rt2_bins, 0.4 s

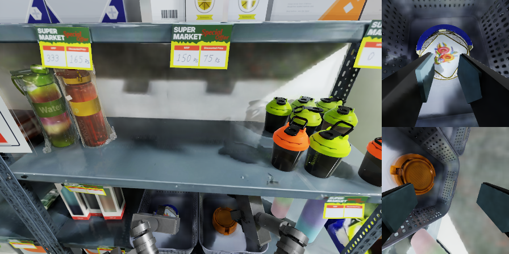R 512 -169 157, 73 29 -62, 58 21 79, 82. L 510 111 76, 60 -8 -79, -15 -99 -1, 30. Base. Camera 62 2 772, 87 0 -50, 0 -100 0

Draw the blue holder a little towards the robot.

0 128 128 128 128 128 128 0 120 129 125 128 130 126 162 128 128 128
